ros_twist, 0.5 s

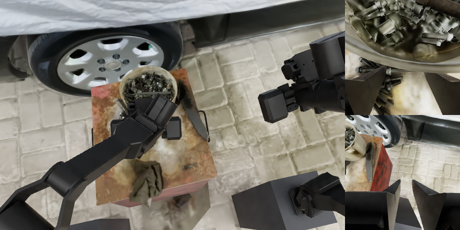R 242 -258 206, 49 9 -87, 18 -98 0, 20. L 295 67 15, 45 -4 -89, -15 -99 -3, 67. Camera 32 48 759, 35 -8 -93, -21 -98 0

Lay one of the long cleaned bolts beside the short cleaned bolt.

right_twist: {linear: {x: 0.000, y: 0.000, z: 0.000}, angular: {x: 0.00, y: 0.00, z: 0.00}}
right_gripper: {position: 0.020}
left_twist: {linear: {x: 0.001, y: -0.002, z: 0.000}, angular: {x: -0.01, y: -0.01, z: -0.01}}
left_gripper: {position: 0.048}
